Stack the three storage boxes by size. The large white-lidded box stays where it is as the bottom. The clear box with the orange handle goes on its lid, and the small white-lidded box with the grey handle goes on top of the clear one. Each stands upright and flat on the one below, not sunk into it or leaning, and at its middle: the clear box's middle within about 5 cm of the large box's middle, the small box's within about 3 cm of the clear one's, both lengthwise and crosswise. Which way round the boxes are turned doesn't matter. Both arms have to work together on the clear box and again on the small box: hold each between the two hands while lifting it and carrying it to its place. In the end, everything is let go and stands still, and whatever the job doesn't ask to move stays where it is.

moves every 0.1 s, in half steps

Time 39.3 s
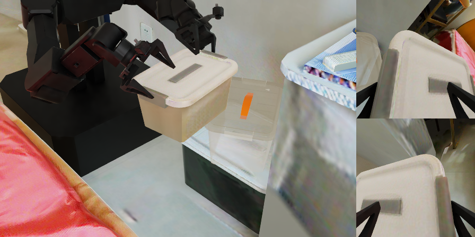C536 R493652496578559481448545428101e399669530 L522654536536556425452442434100e522667623

R606484583502482501500 L515460519488504505500
R605486584499480502500e571462517 L513466522488502505500
R606484588499480502500e569458518 L513470525488502505500
R602486590497480503500 L511476523488502505500
R605492595497478500500 L514488526490502505500
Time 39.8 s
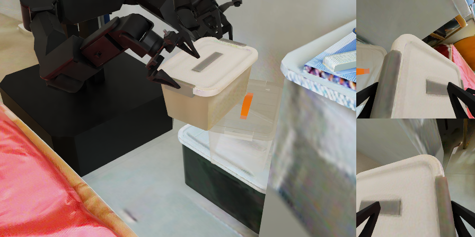C536 R512648504579560485451546426101e412661533 L539646546542550424461435435100e529668631

R604500600500476500500 L515500529490502505500
R601502600500476500500 L515504529490500505500
R599500603498476499500 L513516530492500506500
R595498607498476499500 L512518532492498506500
R595500610498474499500 L512516535492496506500
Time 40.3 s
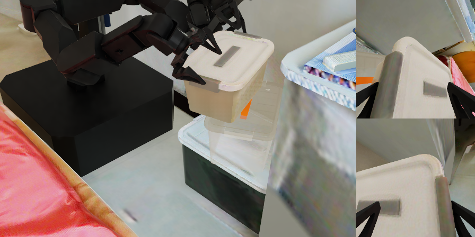C536 R528650513580560492457547423101e424658538 L552646558548546426470429436100e533672640

R592502613497474500500 L509520535493496505500
R589506613498474499500 L508522534493498505500e497548519
R588508615498474499500 L506526535493498505500e494552516
R584516614500474500500 L503536532492498506500
R582516615498474499500 L502538531493496505500
